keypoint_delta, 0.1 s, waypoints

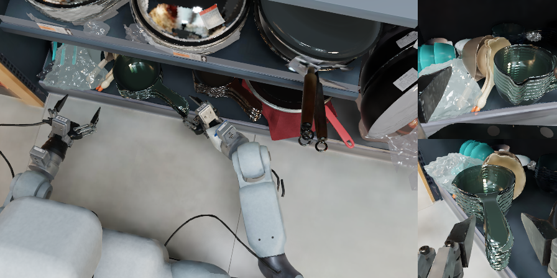R -72 1313 430, -62 41 67, 73 -1 69, 50. L -362 1284 427, 35 24 91, 93 2 -37, 101. Camera 1524, 0 97 24, 100 0 0

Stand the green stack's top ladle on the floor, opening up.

R483512532494505479477506482
